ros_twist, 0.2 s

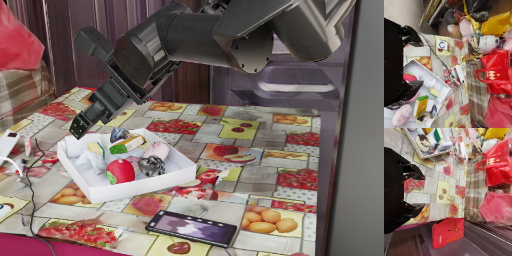R 416 -271 164, 67 9 -74, 14 -99 0, 66. L 416 271 165, 66 -10 -74, -14 -99 0, 90. Camera -21 1116 510, 23 -91 -35, -97 -25 1

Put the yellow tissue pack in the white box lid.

right_twist: {linear: {x: 0.000, y: 0.000, z: 0.000}, angular: {x: 0.00, y: 0.00, z: 0.00}}
right_gripper: {position: 0.067}
left_twist: {linear: {x: 0.003, y: 0.002, z: 0.002}, angular: {x: 0.00, y: 0.00, z: 0.00}}
left_gripper: {position: 0.091}
